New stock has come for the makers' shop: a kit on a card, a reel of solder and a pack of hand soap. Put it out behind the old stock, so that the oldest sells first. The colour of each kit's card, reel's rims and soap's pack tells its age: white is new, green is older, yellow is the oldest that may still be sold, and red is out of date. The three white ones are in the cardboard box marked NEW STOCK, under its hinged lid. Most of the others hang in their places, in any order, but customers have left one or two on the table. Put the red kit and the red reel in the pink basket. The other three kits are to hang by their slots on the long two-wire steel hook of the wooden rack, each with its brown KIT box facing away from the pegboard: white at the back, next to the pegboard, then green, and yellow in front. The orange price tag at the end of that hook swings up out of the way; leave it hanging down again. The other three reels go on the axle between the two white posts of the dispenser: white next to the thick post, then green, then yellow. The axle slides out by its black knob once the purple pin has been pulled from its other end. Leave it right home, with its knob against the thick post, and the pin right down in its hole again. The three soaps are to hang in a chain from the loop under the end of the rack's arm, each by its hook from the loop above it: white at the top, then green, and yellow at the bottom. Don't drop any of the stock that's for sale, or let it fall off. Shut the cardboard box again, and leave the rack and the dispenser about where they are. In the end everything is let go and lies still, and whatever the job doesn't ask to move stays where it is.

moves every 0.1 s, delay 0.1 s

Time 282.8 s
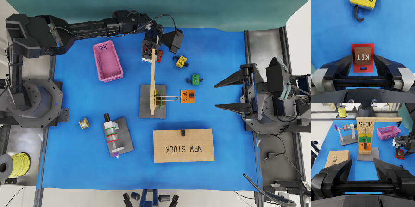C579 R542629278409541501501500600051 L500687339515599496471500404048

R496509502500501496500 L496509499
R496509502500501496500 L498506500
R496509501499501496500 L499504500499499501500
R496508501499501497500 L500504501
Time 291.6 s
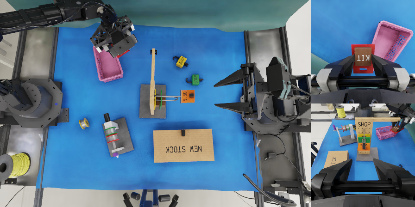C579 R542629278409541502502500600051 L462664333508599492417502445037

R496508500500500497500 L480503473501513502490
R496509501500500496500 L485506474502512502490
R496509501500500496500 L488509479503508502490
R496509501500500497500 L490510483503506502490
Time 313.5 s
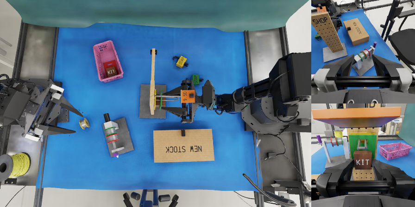C579 R504660280400497503503501600038 L443631258583545466462499407043

R500501500500500500484 L501498499
R500501500500500500492 L501498499
R500501500500500500492 L501498499
R500501500500500500492 L501498499
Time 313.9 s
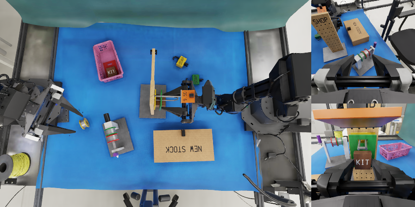C579 R504660280400497503503501600038 L443631258583545466462499407043

L501498499
L501498499
L501498499
L501497499
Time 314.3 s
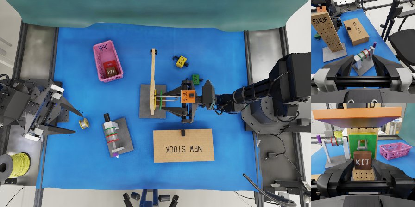C579 R504660280400497504503501600038 L443631258583545466462499407043

L501498499
L501498499
L501497499
L501498499
L501498499
L501497499
L501498499
L501498499
L501498499
L501498499
L501498499
L501498499
L501498499
L501498499
L501498499
L501498499
L501498499
L501498499
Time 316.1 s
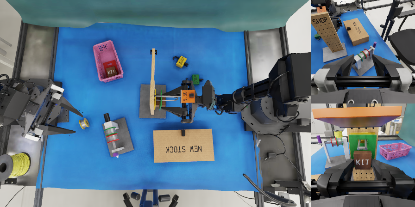C579 R504660280400497504503501600038 L443631258583545466462499407043

L501497499
L501498499
R504500501501499498490 L501498499
R507501502502499495490 L501498499
R513500502502499496490 L501498499
R518500502502500497490 L501497499
R521499502 L501497499
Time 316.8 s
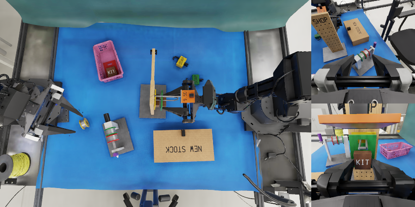C579 R506660280400500502502500600038 L443631258583545466462499407043

R522499502 L501497499
R522500502 L501498499
R522499502 L501498499
R518498502 L501498499
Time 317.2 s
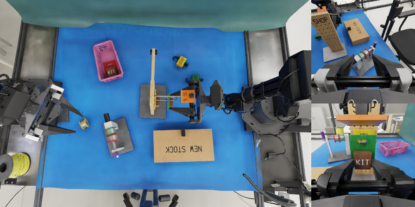C579 R512660280400500502502499600038 L443631258583545466463499407043

R514497502 L501498499
R512495502 L501498499
R511494503 L501498499
R511494502 L501498499
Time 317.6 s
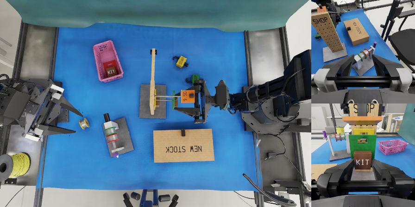C579 R516659279400501502502499600038 L443631258583545466463499407043

R510495502 L501498499
R513497503 L501497499
R515499502 L501498499
R514499502 L501497499
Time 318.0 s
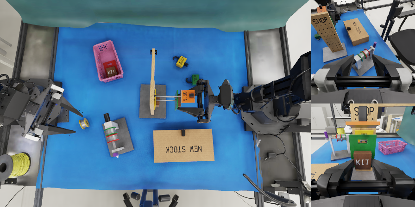C579 R519658279400501502502499600038 L443631258583545466462499407043

R513499502 L501498499
R513499502 L501498499
R513499503 L501498499
R512499502 L501498499
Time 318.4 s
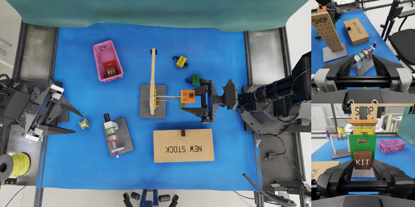C579 R522658279400501502502499600038 L443631258583545466462499407043

R509499502 L501498499
R506499503 L501498499
R504500502 L501498499
R504500501500500501490 L501498499
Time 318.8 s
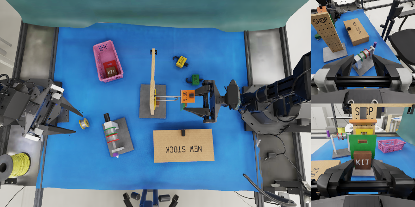C579 R523658279400501502502499600038 L443631258583545466462499407043

R504499501 L501497499
R504501501 L501497499
R504503502 L501498499
R505503502 L501498499
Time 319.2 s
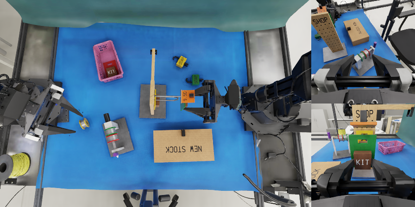C579 R523657279400499501501499600038 L443631258583545466462499407043

R504503502 L501498499
R504503502 L501498499
R504503502 L501498499
R504503502 L501497499
R504502502 L501498499
R504503502 L501498499
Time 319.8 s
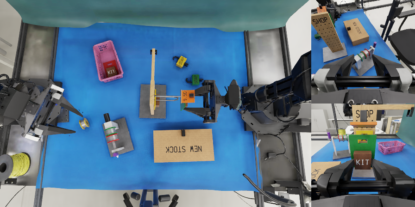C579 R523657279400498501501499600037 L443631258583545466462499407043

R504503501 L501498499
R504503501 L501498499
R504503501 L501498499
R504502502 L501497499
R504503502 L501498499
R504502501 L501498499
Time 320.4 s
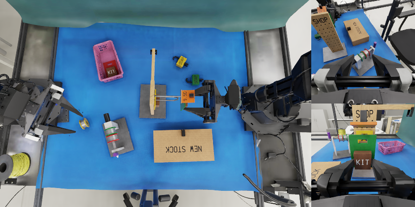C579 R523657279400498501501499600038 L443631258583545466462499407043

R504503502 L501498499
R504503501 L501498499
R504503502 L501498499
R504503502 L501498499
R504502501 L501498499
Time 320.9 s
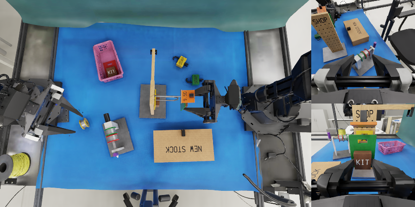C579 R523657279400498501501499600037 L443631258583545466462499407043

R504503502 L501498499
R504503501 L501498499
R504503501 L501498499
R504503501 L501498499
R505515503496502492490 L501498499
R506527503492503487490 L501498499
R508534504489504483490 L501498499
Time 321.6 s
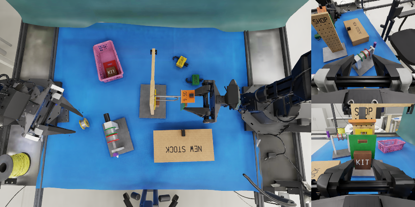C579 R523661280400504503503503600037 L443631258583545466462499407043

R508535503488504483490 L501497499
R507532505487505483490 L501498499
R506529507487506483490 L501498499
R502522509487507485490 L501498499
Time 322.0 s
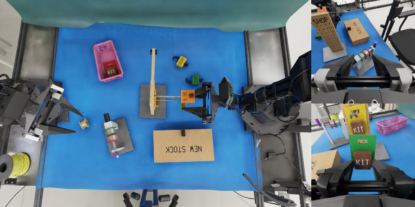C579 R525672281404526506511517598037 L443631258583545466463499407043

R497513510487508487490 L501498499
R494506512487510488490 L501498499
R493502512487510489490 L501498499
R493499511487510489490 L501498499
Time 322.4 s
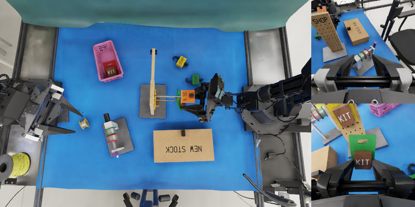C579 R524677283410542509523530592037 L443631258583545466463499407043

R494498510487509489490 L501498499
R496496507488509488490 L501498499
R498496505488508488490 L501498499
R500496500489508487490 L501498499
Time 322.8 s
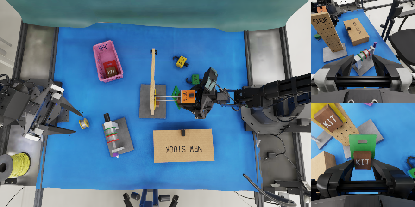C579 R523677285419557510539540583037 L443631258583545466463499407043

R502496499489508487490 L501498499
R504496497489507486490 L501497499
R506496495490506485490 L501497499
R508497494491505484490 L501497499
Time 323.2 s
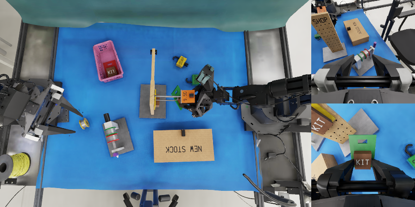C579 R526678284432573509554541574037 L443631258583545466462499407043

R510497493491505483490 L501498499
R512497493491505483490 L501498499
R514497494492505482490 L501497499
R516497496493504482490 L501498499
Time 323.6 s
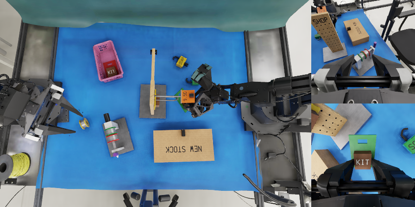C579 R531679281451587504567535565037 L443631258583545466462499407043

R517497498494504482490 L501497499
R518498500496505481490 L501497499
R519499502497506481490 L501497499
R521502502498506481490 L501497499
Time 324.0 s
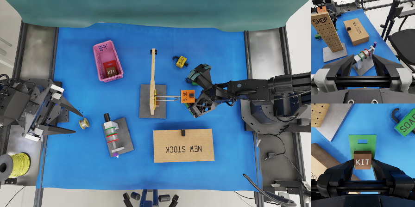C579 R538679280473596500577522560037 L443631258583545466462499407043

R519504503498506484490 L501498499
R516504503498505487490 L501497499
R512503503499504490490 L501498499
R510503502499504492490 L501498499
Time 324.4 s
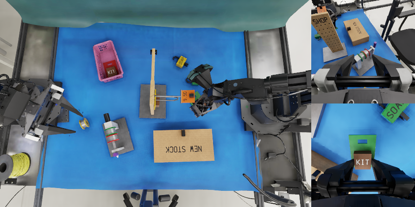C579 R545681280490599498583510555037 L443631258583545466462499407043

R508502502499504493490 L501497499
R507501503499503494490 L501498499
R506501503500503494490 L501497499
R506501503500504494490 L501497499
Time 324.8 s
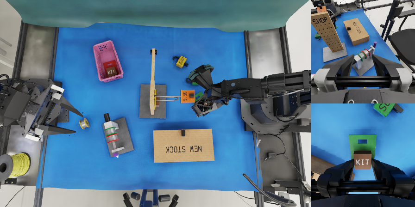C579 R548682280497600497585504553037 L443631258583545466462499407043

R505501502500503495490 L501497499
R503500502500502497490 L501497499
R500499502 L501497499
R498498502 L501497499
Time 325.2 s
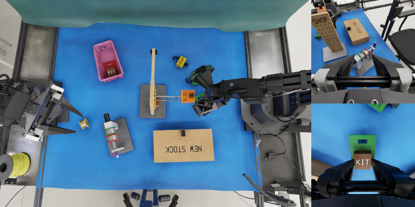C579 R550682279501600497586500551037 L443631258583545466462499407043

R498498502 L501497499
R499499502 L501498499
R498499503 L501497499
R498499503 L501497499
R498499503 L501497499
R498498503 L501497499
R498498503 L501497499
R499499502 L501497499
R499499502 L501497499
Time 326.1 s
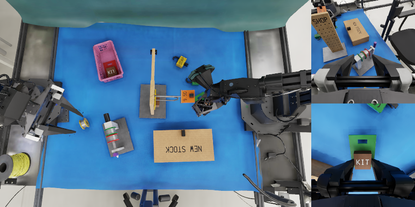C579 R550682280502600497586500551037 L443630258583545466462499407043

L501497499
R499499502 L501497499
R499499502 L501497499
R499499502 L501497499
L500498499
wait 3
R501503500
R500506500
R500507500
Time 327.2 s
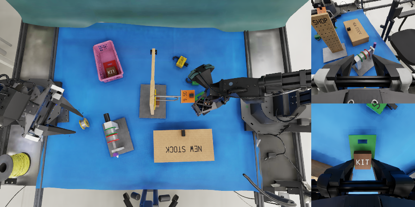C579 R549683280501600497587500550037 L443630257583545466462499407043

R501509500
R503510499
R504509499
R505510499
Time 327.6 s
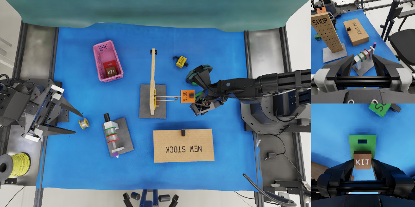C579 R548685280500600498587501550037 L443630257583545466462499407043

R506511499
R506510499
R507511499
R507511499
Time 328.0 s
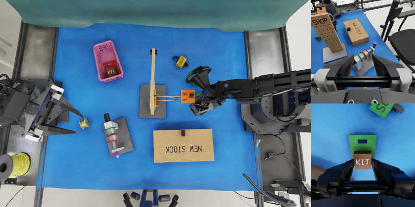C579 R548687280500600498587501550037 L443630257583544466462499407043

R507510499
R507510499
R507511498
R507511499
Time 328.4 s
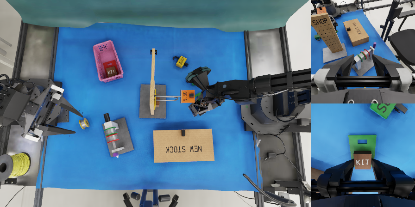C579 R548689280500600498587501549038 L443630257583544466462499407043

R500500500500500500490
R500500500
R502500500
R502501499
R502501499500500499514
R502501499500500499514
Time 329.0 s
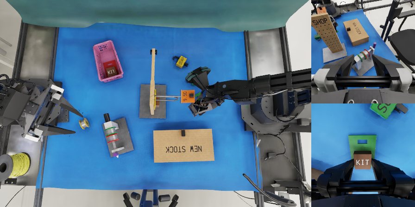C579 R548689281500600498587501549040 L443630257583544466462499407043

R501500500500500500511
hold
hold
hold
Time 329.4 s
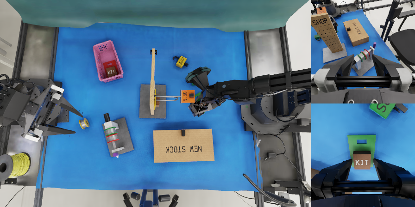C579 R548689281501600498587501549051 L443630257583544466462499407043

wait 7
R499486501500499501500
R497472502500499502500
R487470506502496508500
R475474510504494515500
R469482511506493519500
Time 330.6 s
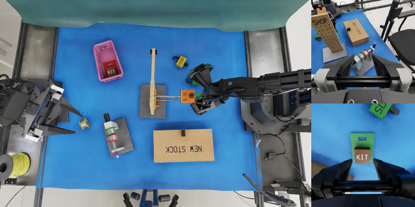C579 R546682282494600499585506552051 L443630257583544466462499407043

R467487511506492520500
R469492509506491520500
R474497508506491520500
R477501506507492520500
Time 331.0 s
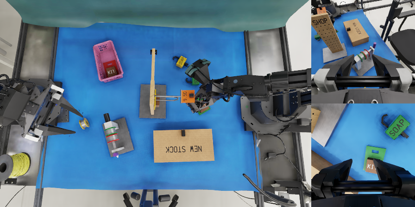C579 R536678285470595505576521562051 L443630257583544466462499407043

R479503505507492519500
R481504504508492519500
R484507504508492518500
R487508504509492518500
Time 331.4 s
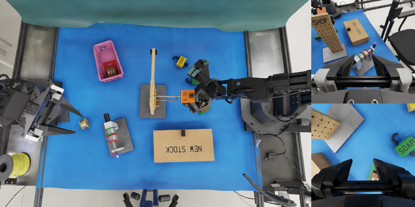C579 R529679287447585509563532571051 L443630257583544466462499407043

R489508505510492518500
R490507505510492518500
R491506505510492517500
R490504503511493517500
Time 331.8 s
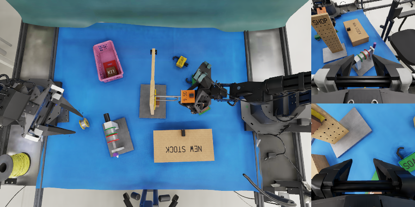C579 R525681289429569512549535580051 L443630257583544466462499407043

R490503501511493516500
R488501496511493516500
R486500491511493516500
R483499485511492516500
